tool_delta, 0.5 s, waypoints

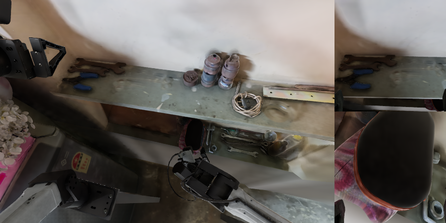R 35 945 230, 14 49 86, 90 -42 9, 98. L -302 247 289, 17 56 81, 98 1 -21, 98. Camera 1013, -10 89 45, 99 11 0

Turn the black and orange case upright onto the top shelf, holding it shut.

R515501501501498563500 L500500500
